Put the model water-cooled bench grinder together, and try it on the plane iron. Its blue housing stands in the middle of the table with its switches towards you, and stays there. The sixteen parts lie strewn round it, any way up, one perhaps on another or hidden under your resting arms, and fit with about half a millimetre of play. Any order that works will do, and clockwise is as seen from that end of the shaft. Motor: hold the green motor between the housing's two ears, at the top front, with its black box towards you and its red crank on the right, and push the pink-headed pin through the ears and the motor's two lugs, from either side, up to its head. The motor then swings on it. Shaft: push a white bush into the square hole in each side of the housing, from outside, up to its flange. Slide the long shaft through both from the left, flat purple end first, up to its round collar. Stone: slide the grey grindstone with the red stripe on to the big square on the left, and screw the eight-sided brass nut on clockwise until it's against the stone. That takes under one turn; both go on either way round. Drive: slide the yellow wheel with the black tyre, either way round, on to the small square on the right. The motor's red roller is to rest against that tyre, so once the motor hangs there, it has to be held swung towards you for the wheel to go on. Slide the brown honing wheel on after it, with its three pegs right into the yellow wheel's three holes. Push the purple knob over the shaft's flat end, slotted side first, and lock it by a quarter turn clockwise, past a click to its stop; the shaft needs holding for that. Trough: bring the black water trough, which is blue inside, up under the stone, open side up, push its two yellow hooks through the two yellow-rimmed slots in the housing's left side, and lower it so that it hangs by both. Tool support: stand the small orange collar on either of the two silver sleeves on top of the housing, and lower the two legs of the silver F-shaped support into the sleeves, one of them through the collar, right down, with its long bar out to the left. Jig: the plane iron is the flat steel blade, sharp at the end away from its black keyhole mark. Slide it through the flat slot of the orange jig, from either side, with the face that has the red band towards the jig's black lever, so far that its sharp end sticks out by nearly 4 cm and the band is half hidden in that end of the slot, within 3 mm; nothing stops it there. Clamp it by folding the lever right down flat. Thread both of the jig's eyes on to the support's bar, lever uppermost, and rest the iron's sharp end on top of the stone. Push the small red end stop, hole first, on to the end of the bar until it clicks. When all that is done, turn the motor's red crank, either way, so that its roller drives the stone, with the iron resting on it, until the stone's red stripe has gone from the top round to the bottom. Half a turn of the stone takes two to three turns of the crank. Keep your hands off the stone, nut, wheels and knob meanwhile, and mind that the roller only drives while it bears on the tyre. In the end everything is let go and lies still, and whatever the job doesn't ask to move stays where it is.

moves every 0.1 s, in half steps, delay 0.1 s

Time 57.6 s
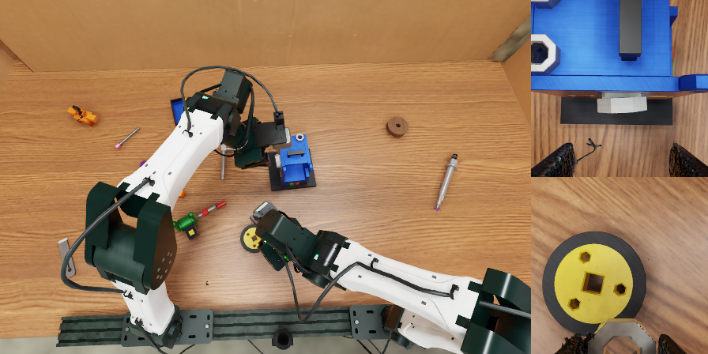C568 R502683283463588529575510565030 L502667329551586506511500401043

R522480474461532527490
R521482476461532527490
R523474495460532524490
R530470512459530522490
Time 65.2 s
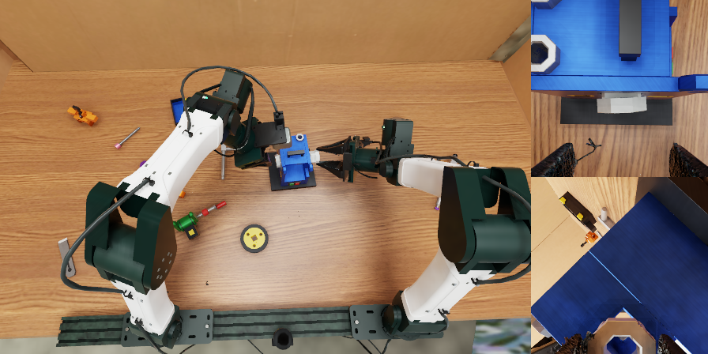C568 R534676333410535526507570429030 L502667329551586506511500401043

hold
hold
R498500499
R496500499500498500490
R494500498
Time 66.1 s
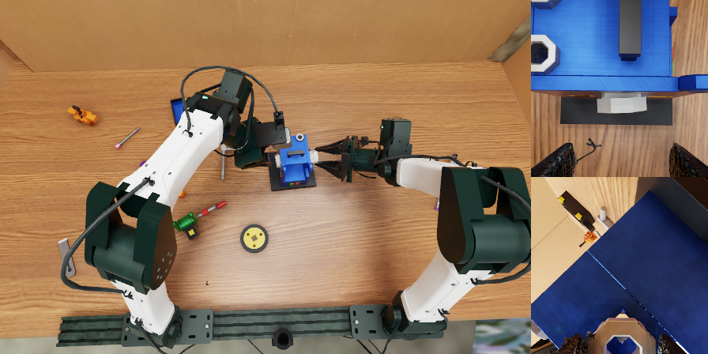C568 R533676333410535526507571430030 L502667329551586506511500401043

R491500497
R491500497
R491500497
R491498497
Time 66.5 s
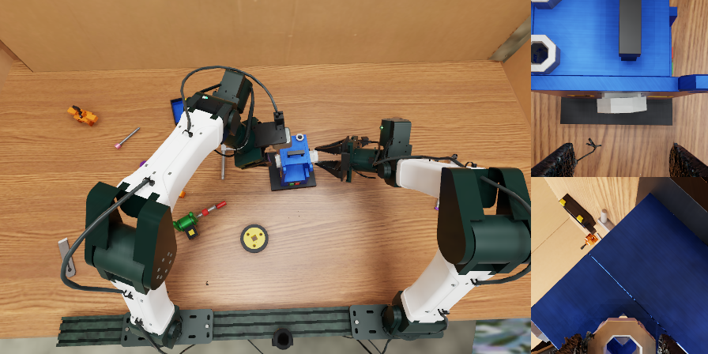C568 R533676334411536527507571430030 L502667329551586506511500401043

R491498497
R491498497
R491498497
R491498497
R491498497
R492498497
R493498496
R492498497
R492498497
R492498497
R495498496
R499498497
R498498495
R498496493
R498496493
R499496491
R499496491
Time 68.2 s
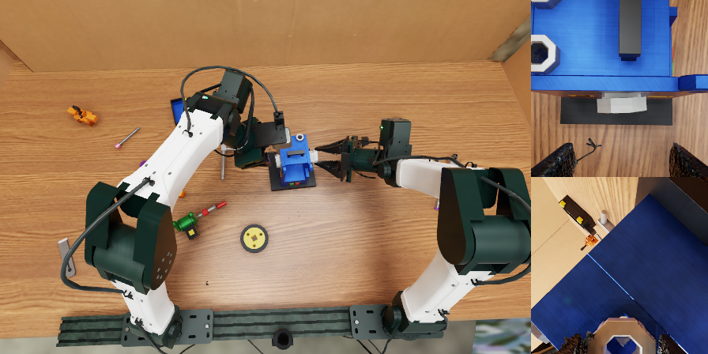C568 R533676334411536527507570429030 L502667329551586506511500401043

R499496491
R499496491
R499496491
R499496491
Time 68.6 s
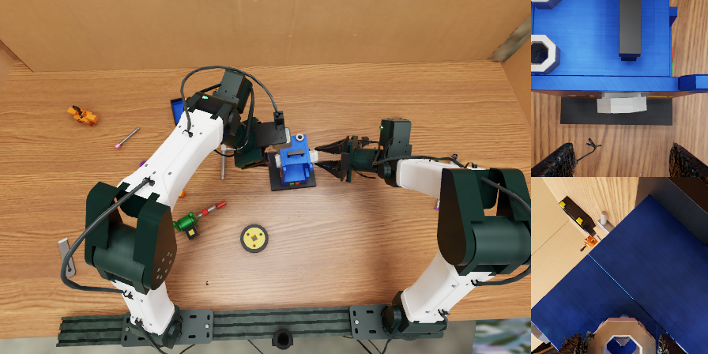C568 R533676334411537528507570429030 L502667329551586506511500401043

R498498493
R498498493
R498498493
R498498493
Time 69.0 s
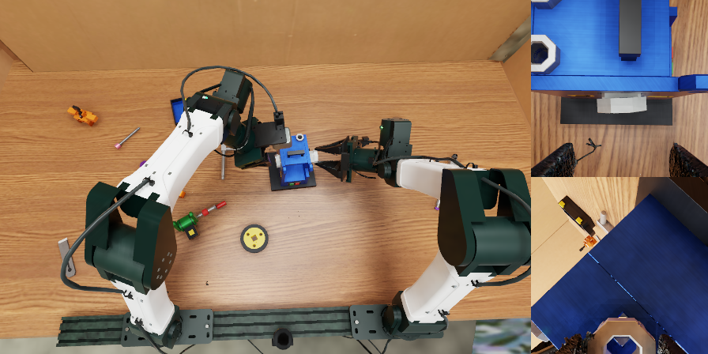C568 R533676333411537527508571430030 L502667329551586506511500401043

R498498493
R498498493
R498498495
R499498496
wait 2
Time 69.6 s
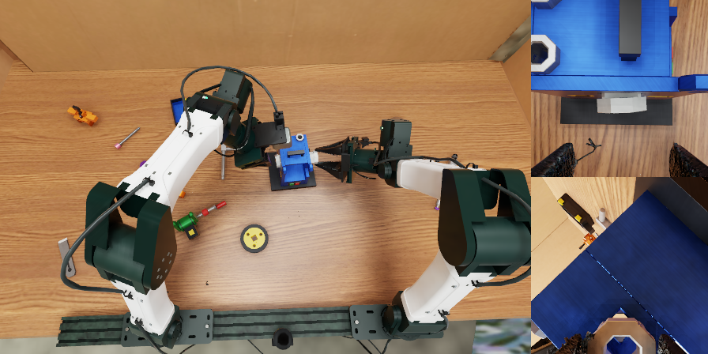C568 R533676333411536527508571430030 L502667329551586506511500401043

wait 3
R500500500
R506500502
R510500501
R515500505
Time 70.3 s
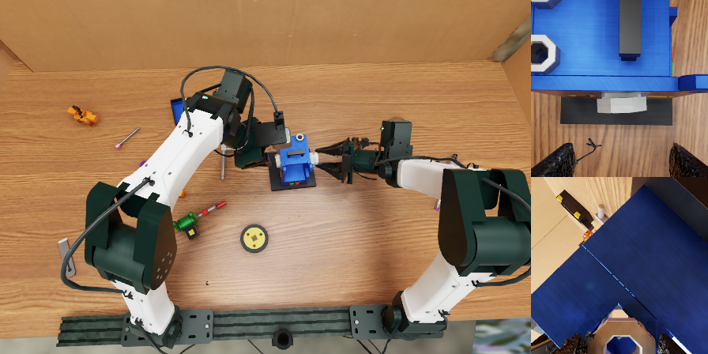C568 R533676332410535525507570429030 L502667329551586506511500401043

R520500511
R519500517506504496490
R518502521506506494490
R517502525504508493490
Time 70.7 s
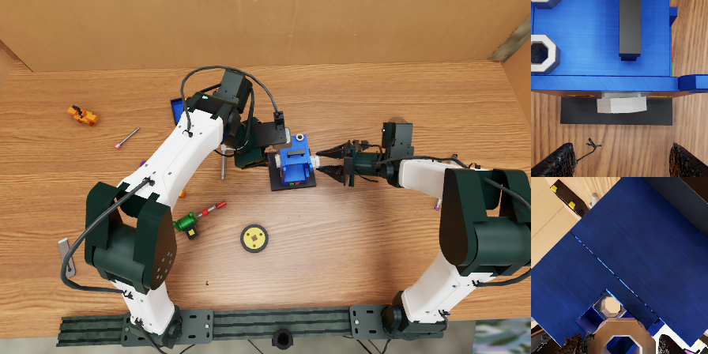C568 R533676330409534523508569428030 L502667329551586506511500401043

R517502525504508493490
R517502525504508493490
R517502525504508493490
R517502525504508493490
R516502522504508493490
R512506519502506494490
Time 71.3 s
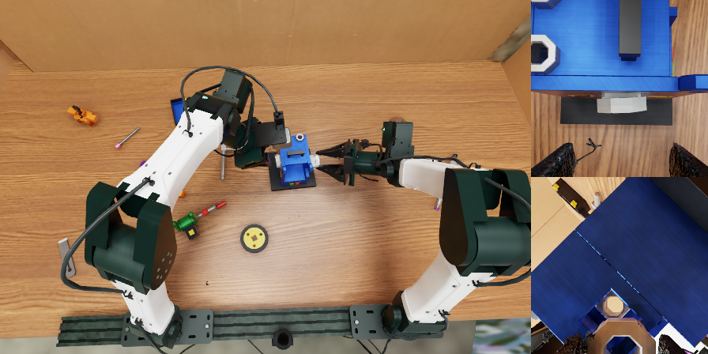C568 R533675330408533523508570429030 L502667329551586506511500401043

R512510515500506494490
R513510513500506494490
R512514508498506493490
R509514503498506495490
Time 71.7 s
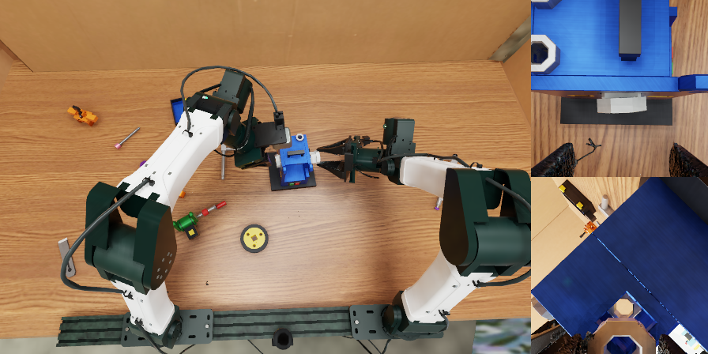C568 R534674332409534524508572431030 L502667329551586506511500401043

R506512502
R503510499
R501508498
R499506496
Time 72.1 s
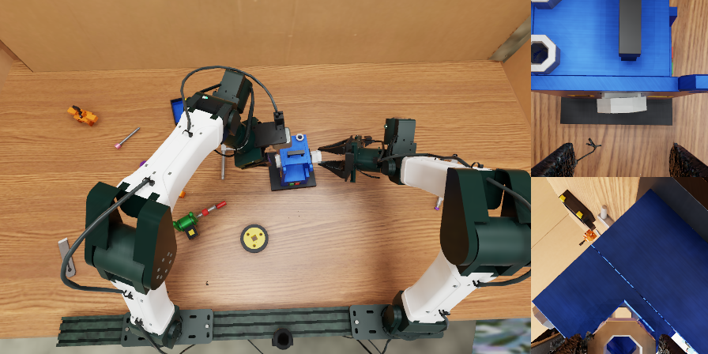C568 R534675333410536526508571430030 L502667329551586506511500401043

R499506496
R499506496
R500506494
R500504494
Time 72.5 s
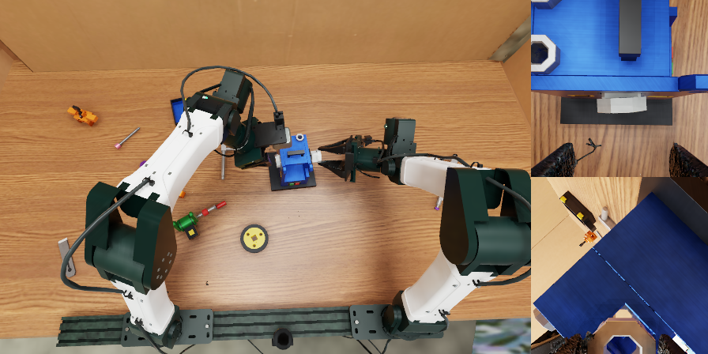C568 R535675333410536526508572431030 L502667329551586506511500401043

R499502496
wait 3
R500502500496500501490
R502502505492500499490
R506502513482500498490
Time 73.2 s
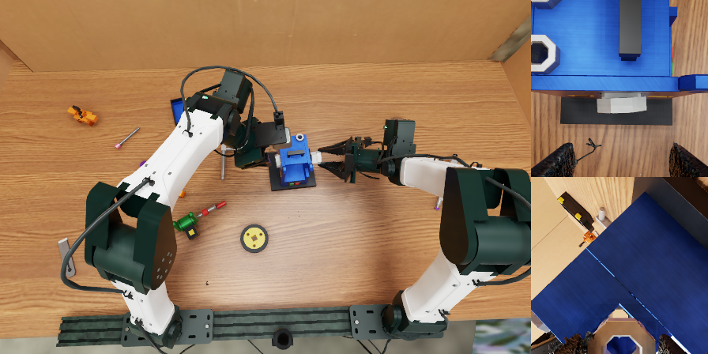C568 R535676332410536525508570429030 L502667329551586506511500401043

R509498524478502497490
R513486536477502494490
R515484537473500493490
R518482534471500492490
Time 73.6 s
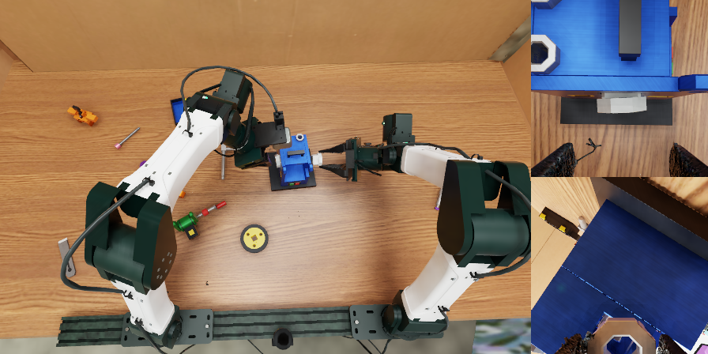C568 R536678332411542518507551414031 L502667329551586506511500401043

R519478530474498491490
R518476521472498490490
R518476517473496493490
R515486512473496493490
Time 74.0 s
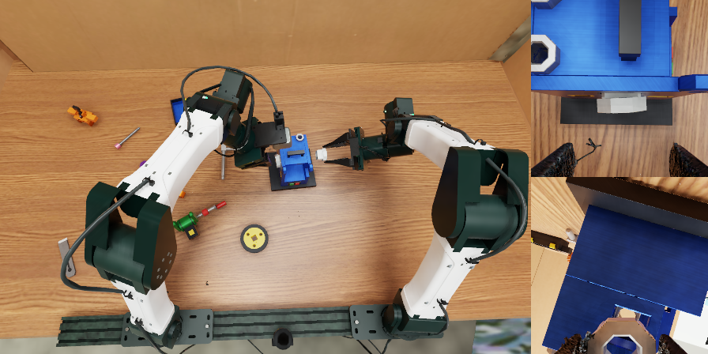C568 R538675334412547506508526404031 L502667329551586506511500401043

R514496507472496495490
R503506503475494493490
R493512502480494495490
R490508503491494497490
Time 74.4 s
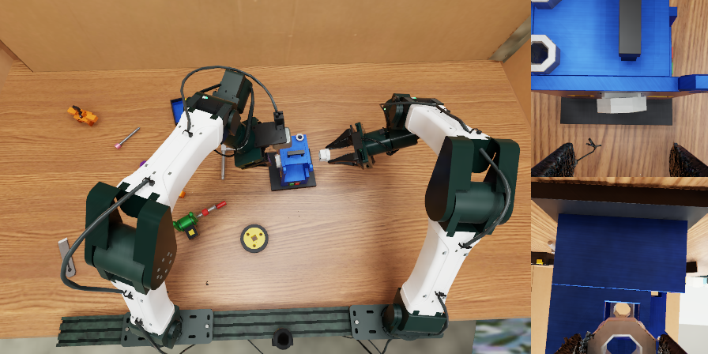C568 R540675333413549496509506401031 L502667329551586506511500401043

R484502503497496497490
R480498504499496497490
R474496502
R474496502499496497490
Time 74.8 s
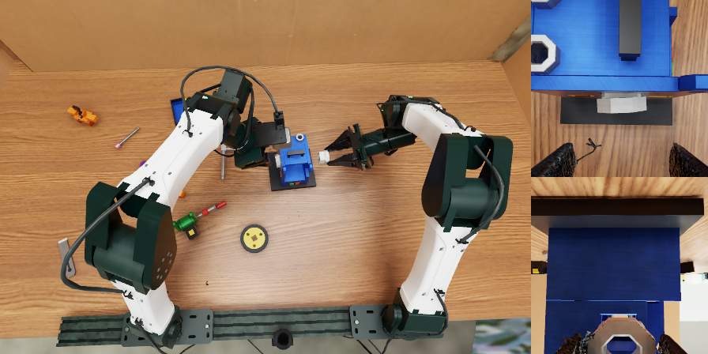C568 R539677332413549492509500400031 L502667329551586506511500401043

R477494500
R477494500
R481494500
R486492497
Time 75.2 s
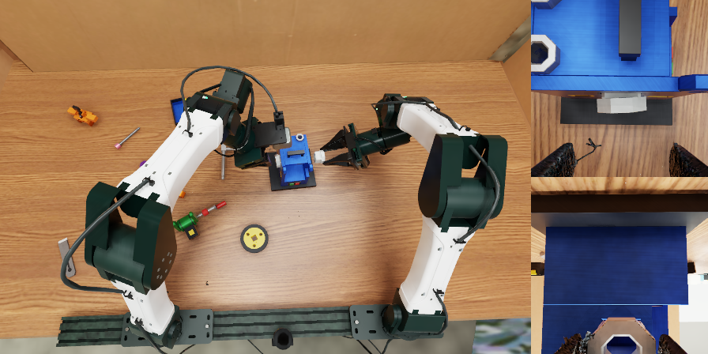C568 R537677333414550491510500400031 L502667329551586506511500401043

R489492496
R491492497
R491492497
R491492497
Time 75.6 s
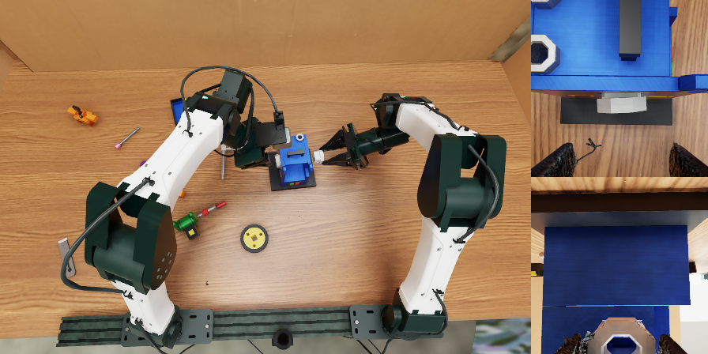C568 R537678333414550491510499400031 L502667329551586506511500401043

R491492497
R494492498
R498492499
R500492500
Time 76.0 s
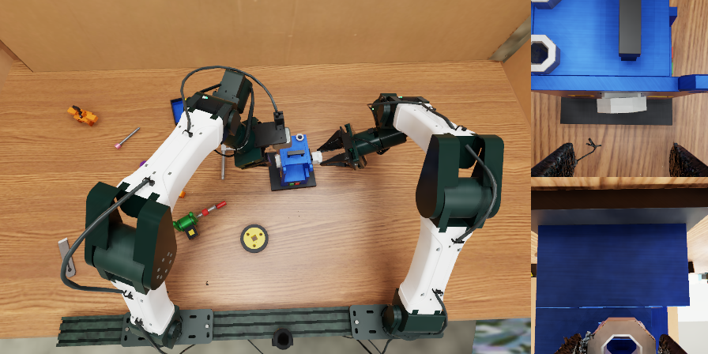C568 R535678332414550490511499401031 L502667329551586506511500401043

R500492500
R499492502
R499492502
R499494502
hold
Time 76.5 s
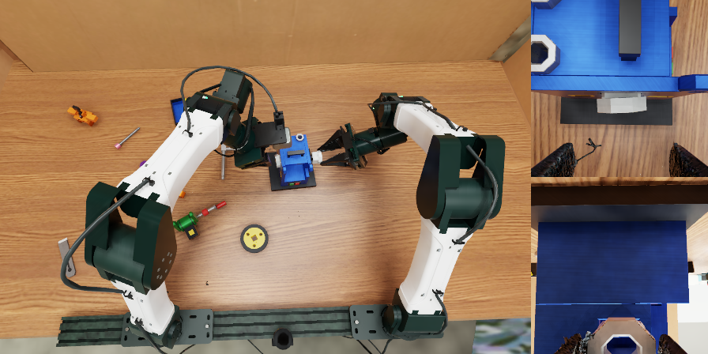C568 R535677332414550490511499401031 L502667329551586506511500401043

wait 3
R499500502
R497498503
R490498503
R487498502
R491498501
